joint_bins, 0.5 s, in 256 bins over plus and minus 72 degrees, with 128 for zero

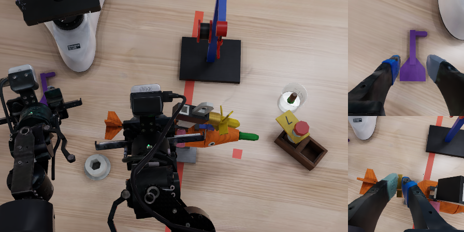R joints 6 -2 -49 98 -8 -37 -58, 294 55 185, 73 17 -67, 21 -98 -2, 7. L joints -8 -8 -12 61 -10 6 21, 354 291 50, 69 28 -67, 38 -93 0, 33. Camera 56 -18 910, 31 4 -95, 12 -99 0

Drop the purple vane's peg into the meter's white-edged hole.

127 129 129 127 131 128 132 0 120 127 130 111 127 127 119 93
